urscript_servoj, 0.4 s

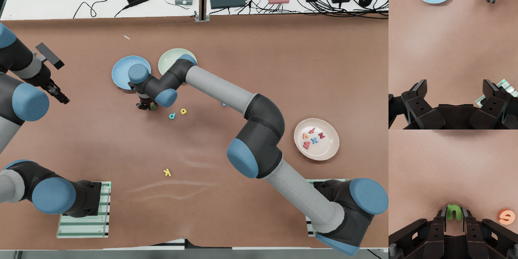R joints -128 -21 32 -102 -90 17, 432 256 22, 0 0 -100, 58 -82 0, 21. L joints -205 -116 116 -90 -89 18, 337 522 332, 0 2 -100, -68 -73 -2, 85. Camera -50 36 1046, 33 2 -94, 0 -100 -2
servoj([-2.2291, -0.3611, 0.5633, -1.7750, -1.5737, 0.2984]) # right
rq_move(193) # right
servoj([-3.5731, -2.0162, 2.0170, -1.5642, -1.5505, 0.3154]) # left
rq_move(0) # left

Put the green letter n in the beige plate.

servoj([-2.2354, -0.4455, 0.6410, -1.7670, -1.5737, 0.3156]) # right
rq_move(254) # right
